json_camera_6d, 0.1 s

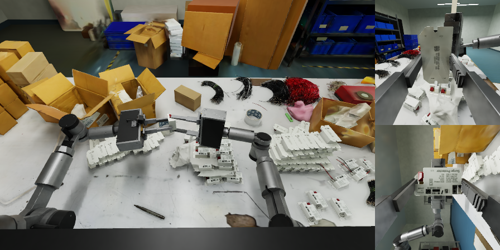R -44 -4 653, -97 -16 17, 2 67 74, 62. L -70 -5 654, 99 -13 8, 15 73 -67, 37. Base. Head 0 48. Camera 716, 0 -67 -74
{"right": {"position": [-0.044, -0.004, 0.653], "rotation": [0.234, -0.725, 0.648, 0.015, 0.669, 0.743], "gripper": 0.062}, "left": {"position": [-0.070, -0.005, 0.654], "rotation": [-0.033, -0.674, -0.738, 0.148, 0.727, -0.671], "gripper": 0.037}, "base": [0.000, 0.000, 0.000], "head": [0.000, 0.837]}

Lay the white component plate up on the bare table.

{"right": {"position": [-0.044, -0.004, 0.653], "rotation": [0.234, -0.724, 0.649, 0.015, 0.670, 0.742], "gripper": 0.026}, "left": {"position": [-0.071, -0.005, 0.654], "rotation": [-0.032, -0.674, -0.738, 0.148, 0.727, -0.671], "gripper": 0.000}, "base": [0.000, 0.000, 0.000], "head": [0.000, 0.836]}
